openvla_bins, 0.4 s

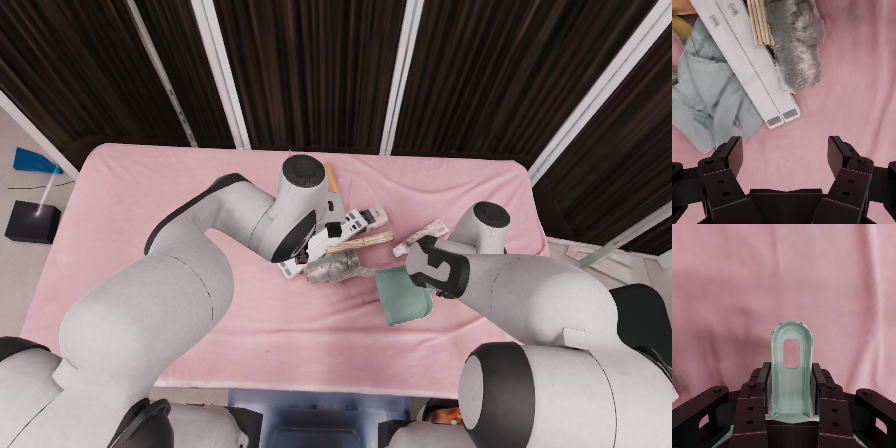R 262 155 1029, -8 53 84, 18 84 -51, 27. L -88 44 948, -12 40 91, 15 91 -38, 63. Camera 1077, 2 -46 -89

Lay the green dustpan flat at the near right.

157 161 117 131 145 152 0 167 123 153 133 118 123 161
